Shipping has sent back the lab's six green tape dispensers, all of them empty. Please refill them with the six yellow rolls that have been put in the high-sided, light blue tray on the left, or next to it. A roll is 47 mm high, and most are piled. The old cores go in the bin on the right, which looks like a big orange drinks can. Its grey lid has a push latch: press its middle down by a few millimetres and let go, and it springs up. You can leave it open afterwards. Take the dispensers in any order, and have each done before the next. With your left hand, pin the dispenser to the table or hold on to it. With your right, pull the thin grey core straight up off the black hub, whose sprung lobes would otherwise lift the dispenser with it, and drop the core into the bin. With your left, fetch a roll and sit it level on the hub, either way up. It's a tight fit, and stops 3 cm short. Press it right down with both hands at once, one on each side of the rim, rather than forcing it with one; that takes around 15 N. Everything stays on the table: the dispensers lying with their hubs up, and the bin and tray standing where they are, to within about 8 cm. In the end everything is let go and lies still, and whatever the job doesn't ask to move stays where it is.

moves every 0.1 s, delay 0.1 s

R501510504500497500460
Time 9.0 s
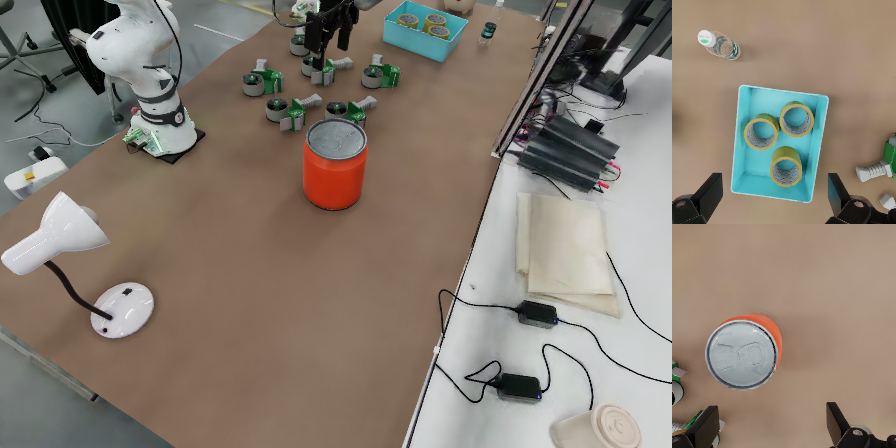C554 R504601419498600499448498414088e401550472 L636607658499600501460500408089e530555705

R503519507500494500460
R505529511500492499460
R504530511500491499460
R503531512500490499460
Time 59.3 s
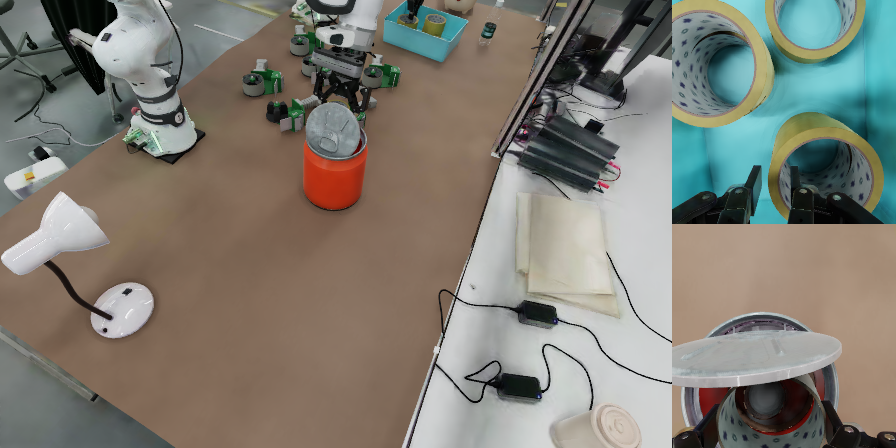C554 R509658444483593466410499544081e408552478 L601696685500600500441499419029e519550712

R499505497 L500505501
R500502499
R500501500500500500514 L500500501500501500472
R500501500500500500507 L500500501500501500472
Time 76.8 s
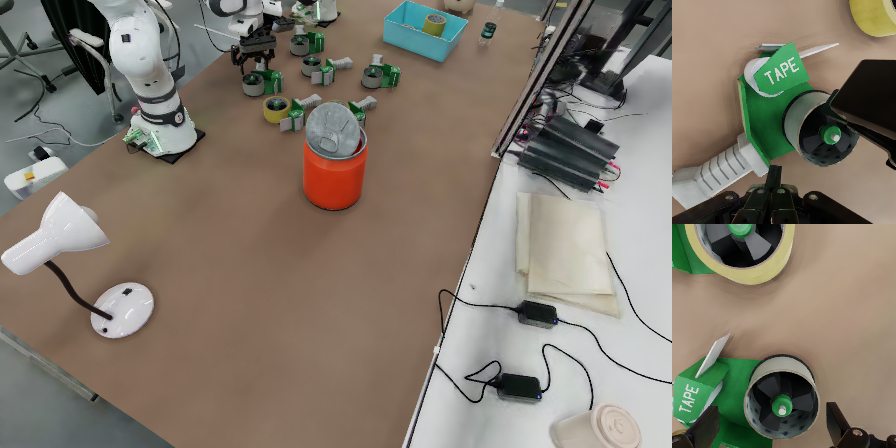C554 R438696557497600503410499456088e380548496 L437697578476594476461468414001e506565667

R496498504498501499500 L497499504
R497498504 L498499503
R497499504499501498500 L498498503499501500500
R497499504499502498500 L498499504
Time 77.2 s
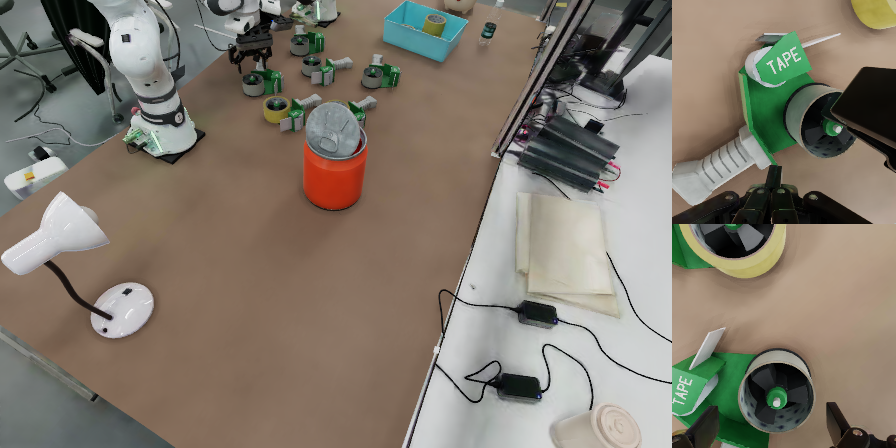C554 R435697558498600501410499457088e379548496 L436696579476594475460467414001e506565667

R497499503 L498499504
L499499502
R502498499
R502498499
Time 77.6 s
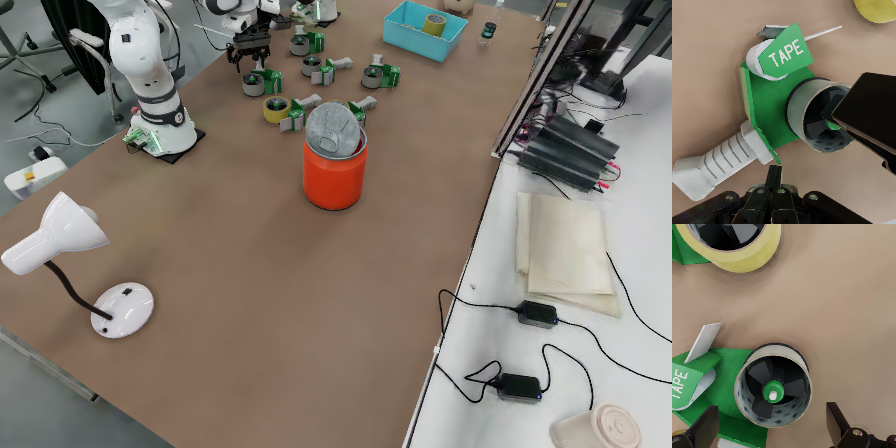C554 R434697559500600501409500458088e378548497 L435696580475594475460466415001e505564668

R502498499
hold
hold
hold
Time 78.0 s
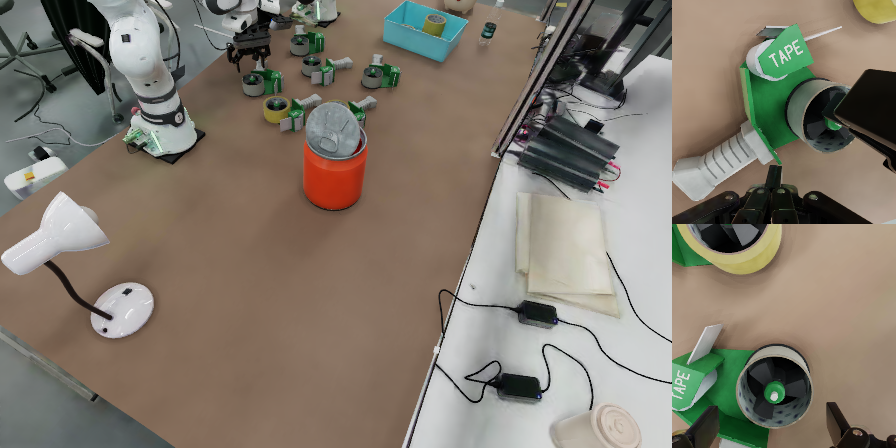C554 R434696559500600500409500459088e378548497 L435696580475594475460466415001e505565667

hold
R500505500 L499508498
R500511500 L498516496
R500520501 L496519496
R501524502 L498516497
R501524502 L500509498
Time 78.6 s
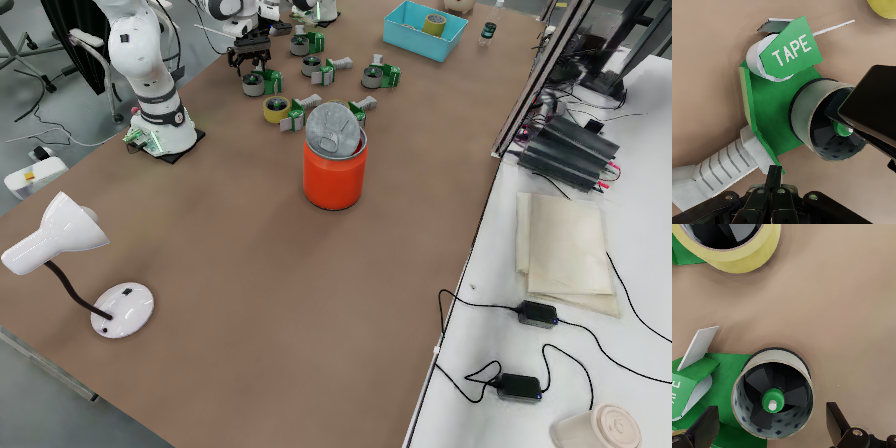C554 R434701559500600500409500459088e385549498 L434702580475594475460467415001e504567664

R500522501 L499506498
R500516502 L499504499
R500512502 L500503500
R501507502 L501503501
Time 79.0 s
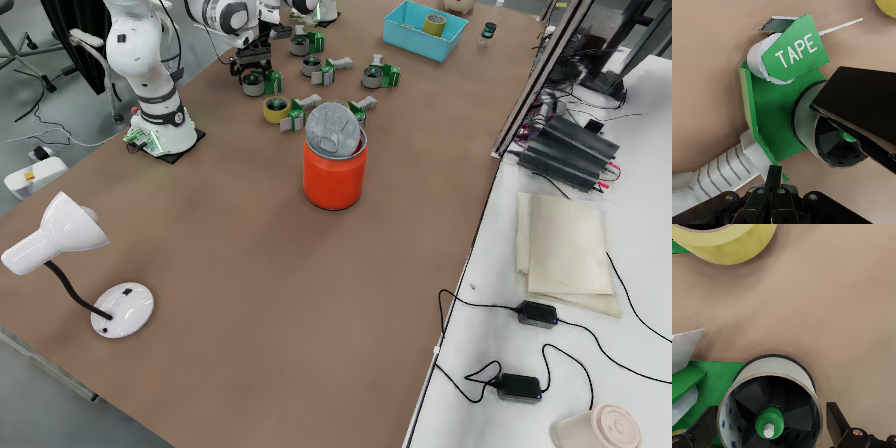C554 R434709559500600500409500459088e398551500 L434704580476594475460466415001e503568663

R499505502 L500503502
R500502502 L500503502
L500503501
R499501502500500500469 L500503501
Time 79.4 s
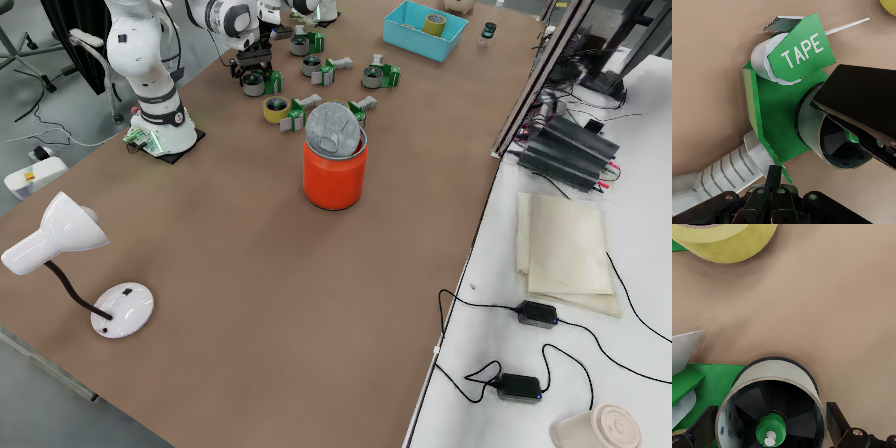C554 R435711559500600500409500459088e401552500 L435705581476594475460466415001e502568663

R499501501500500500469 L500504501
R499501501500500501472 L500503502
R499501501500500501477 L500503502
R499497501500500501477 L500503502
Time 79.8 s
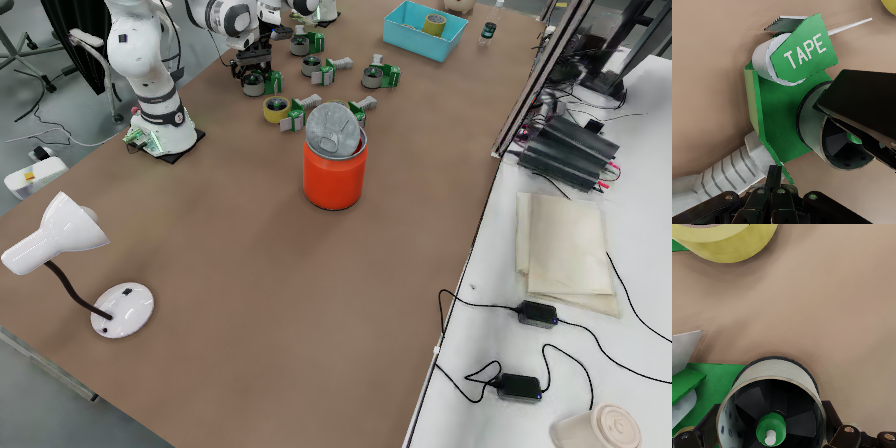C554 R435711559500600500409500459081e401552500 L435706581475593474460466415001e502569663

R499493501500500500477 L500503502
R500487501 L500503502
R501481501 L501504502
R502476501 L501505502
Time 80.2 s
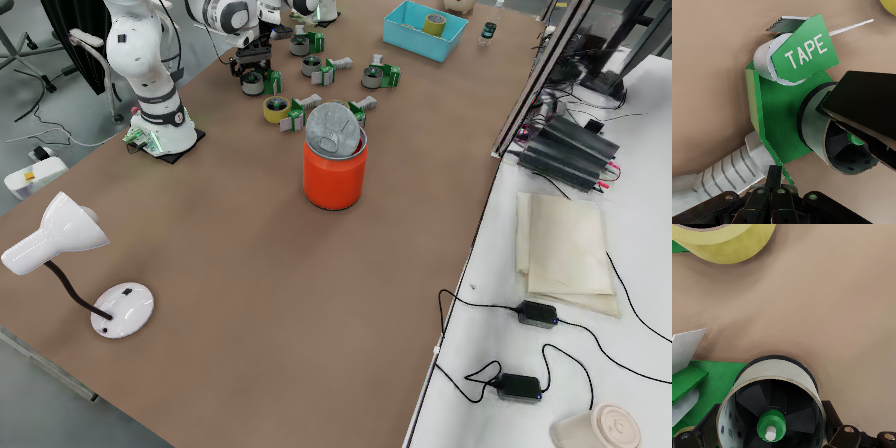C554 R434708559500600499409499459081e396551500 L435705581475593474460466415000e502568663

R501474501 L501505502
R501474501 L501503501
R500477501 L499500499
R499484500 L499499499
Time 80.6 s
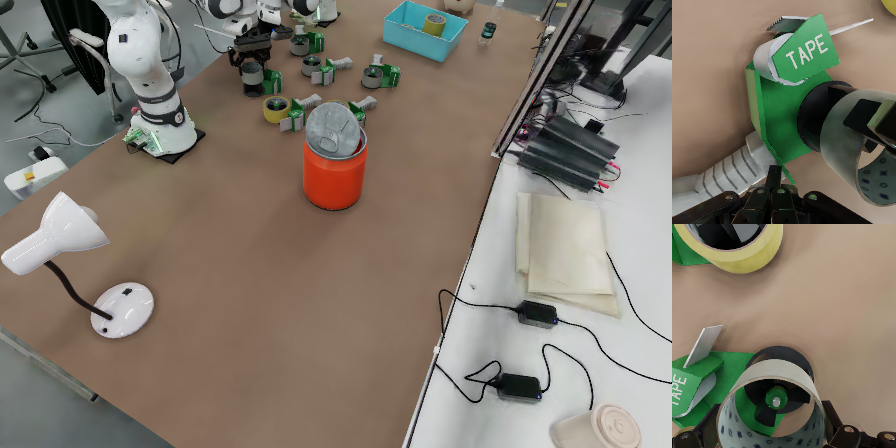C554 R435698559501600500409501459081e381548498 L435706581476593474460466415000e502568663

R500485500 L502488502
R499484500 L505476505
R499489500 L506480505
R498496500 L502493503
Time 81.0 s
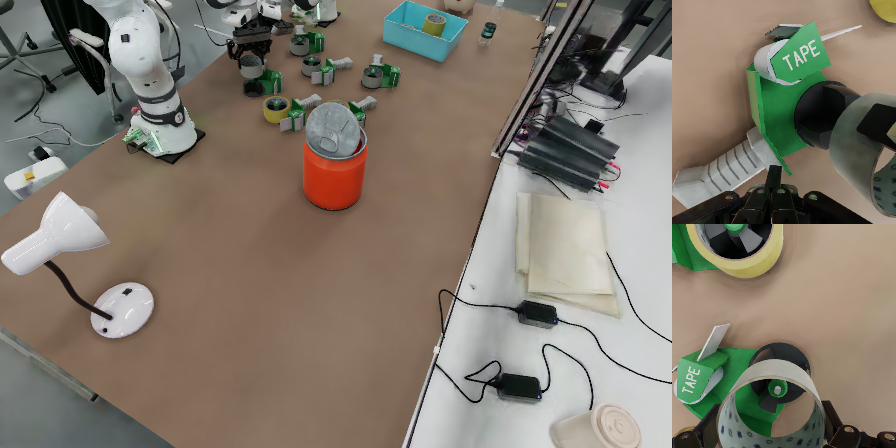C554 R435692559501600500409500459081e373548496 L436700582476594474460466415000e504566666

L496503501
L498501498
L500498497
L499498498
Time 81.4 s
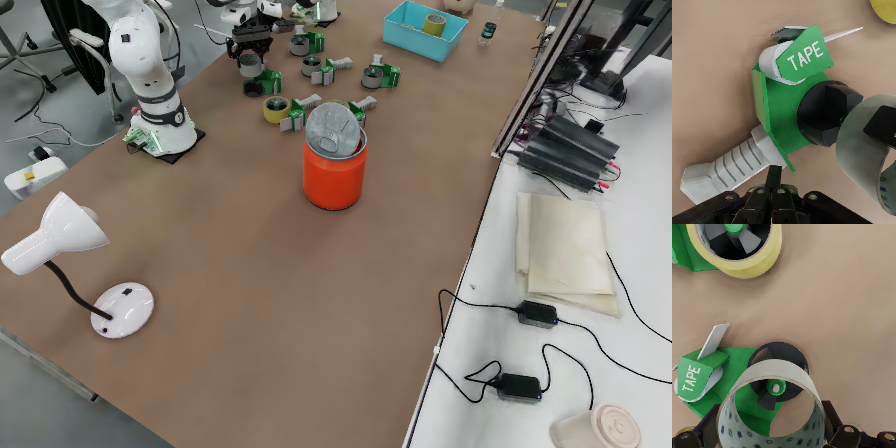C554 R435692559500600499409500459081e372548495 L436700582476594475460466415000e505565667

hold
hold
hold
hold
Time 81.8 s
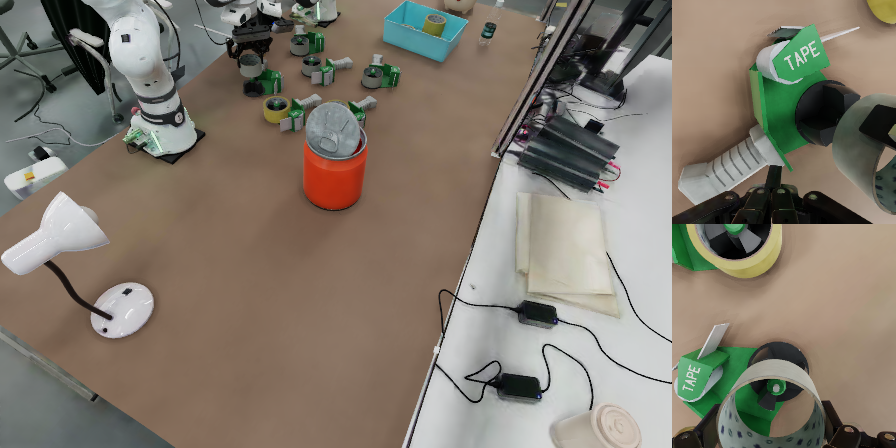C554 R435692559500600500409500459081e372548495 L436700582475594475460466415000e505565667

R507497492500502501490 L506492505
R513494484499503501490 L512485509
R520490476498504501490 L524482511500500499514
R520489476497505501490 L529485509501501499506
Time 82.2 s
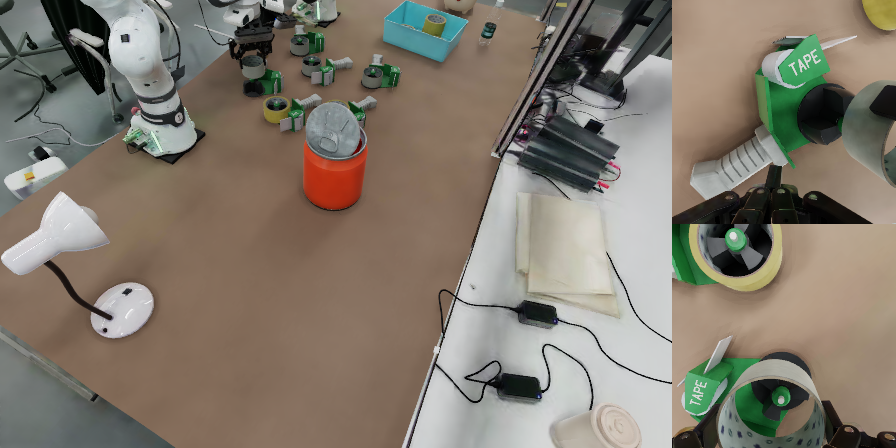C554 R438690555499600499407499462081e371548495 L440696584476594474460466415002e507562671

R521488475497506501490 L532491503502501499510
R521488475497506501490 L533495499503501498500
R521488474497505501490 L532498498503501498520
R521489474496505501490 L531497499502501498515
